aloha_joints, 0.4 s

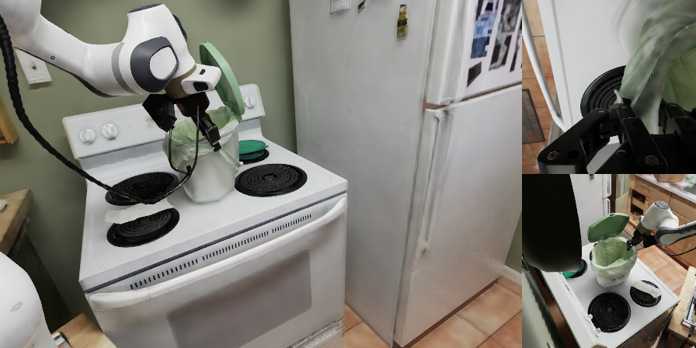R joints 4 -18 9 -137 2 143 35, 533 120 189, 36 7 -93, 37 91 21, 25. Camera 30 -447 437, 70 57 -43, 59 -80 -10
[0.065, -0.310, 0.154, -2.387, 0.032, 2.499, 0.614, 0.29]

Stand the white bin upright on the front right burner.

[0.067, -0.335, 0.149, -2.348, 0.037, 2.428, 0.610, 0.00]
